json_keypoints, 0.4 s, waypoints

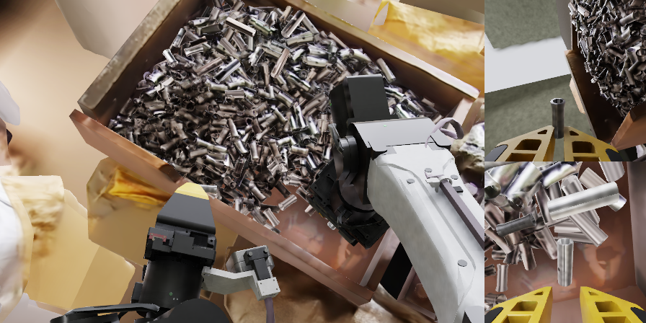R 327 -101 37, 4 2 -100, -50 -86 -4, 19. L 265 73 162, 97 13 -18, -20 16 -97, 5. Camera 108 -28 702, 36 10 -93, 27 -96 0
{"right": {"points": [322.3, -102.9, 157.4, 336.3, -83.8, 38.2, 316.9, -117.3, 36.8]}, "left": {"points": [147.8, 57.2, 184.0, 262.2, 74.9, 149.8, 267.3, 71.0, 174.0]}}

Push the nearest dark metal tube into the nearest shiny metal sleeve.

{"right": {"points": [323.5, -100.9, 149.0, 335.6, -81.9, 29.5, 316.2, -115.4, 28.5]}, "left": {"points": [147.8, 57.2, 184.1, 262.6, 74.4, 152.2, 266.7, 71.2, 171.6]}}
